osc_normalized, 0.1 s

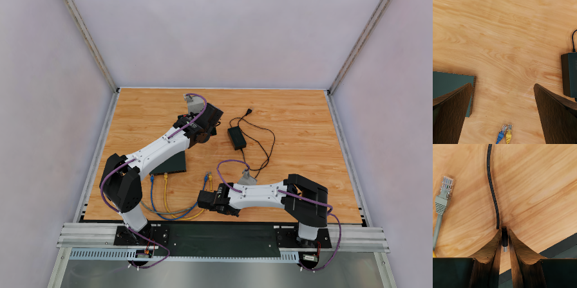R 120 -46 23, 43 -28 -86, -58 -82 -2, 8. L 378 104 176, 74 19 -64, 26 -97 1, 77. Camera -152 20 963, 51 1 -86, 1 -100 0

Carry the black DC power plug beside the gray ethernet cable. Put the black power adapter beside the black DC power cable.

[0.000, 0.000, 0.000, 0.000, 0.000, 0.000, 1.00, -0.015, 0.057, 0.031, -0.006, 0.012, -0.008, -0.75]
